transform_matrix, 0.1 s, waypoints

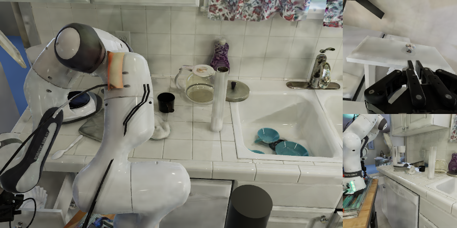R -49 474 165, 19 13 -97, -59 81 -1, 12. Camera -381 -305 1095, 69 37 -62, 48 -88 0
matrix: -0.782 -0.593 0.193 -0.049 -0.579 0.805 0.130 0.474 -0.233 -0.010 -0.973 0.165; gripper: 0.012

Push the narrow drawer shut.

matrix: -0.756 -0.585 0.294 -0.090 -0.545 0.811 0.212 0.459 -0.362 0.000 -0.932 0.134
